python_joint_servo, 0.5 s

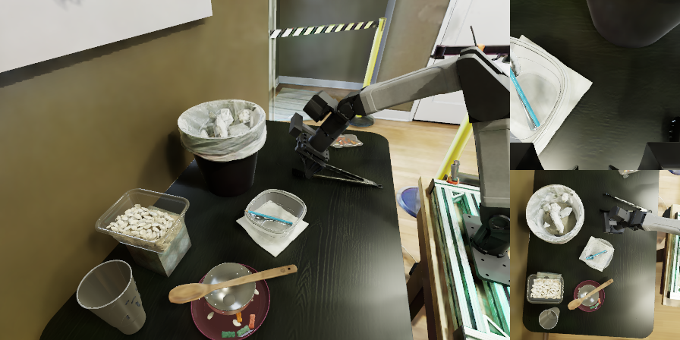R joints -14 116 86 -30 -14 -23, 454 -86 137, 52 13 -84, 22 -97 -1, 30. Camera 346 560 637, 33 -72 -61, -92 -39 -4
arm.servo_j([-0.243, 2.016, 1.493, -0.529, -0.250, -0.400])
arm.gripper.move(0.030)

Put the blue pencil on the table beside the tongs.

arm.servo_j([-0.094, 2.075, 1.625, -0.652, -0.242, -0.422])
